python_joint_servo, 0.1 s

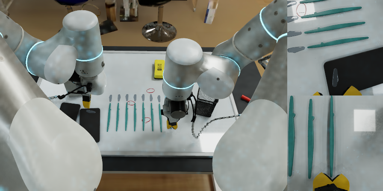R joints -144 46 -16 118 -78 67 152, 571 -100 28, 9 0 -100, -2 -100 0, 6. L joints 136 54 27 114 58 60 -17, 665 227 69, 0 1 -100, -97 24 0, 23. Camera 61 34 836, 64 -3 -77, -3 -100 1
right.servo_j([-2.516, 0.806, -0.279, 2.053, -1.370, 1.161, 2.659])
right.gripper.move(0.006)
left.servo_j([2.382, 0.948, 0.467, 1.982, 1.015, 1.044, -0.293])
left.gripper.move(0.023)

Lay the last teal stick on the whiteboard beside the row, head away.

right.gripper.move(0.016)
left.servo_j([2.381, 0.942, 0.472, 1.981, 1.015, 1.050, -0.310])
